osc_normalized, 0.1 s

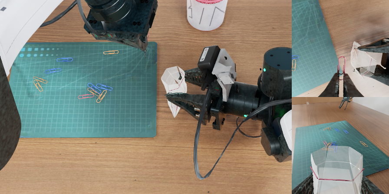R 369 -16 70, 32 93 -19, 94 -33 -2, 48. L 405 49 153, 7 -32 -94, -27 -92 29, 7. Camera -22 7 715, 50 5 -87, 4 -100 -3

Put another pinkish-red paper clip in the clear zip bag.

[0.000, 0.000, 0.000, 0.000, 0.000, 0.000, 0.08, -0.020, -0.020, -0.006, -0.011, 0.002, -0.011, 0.94]
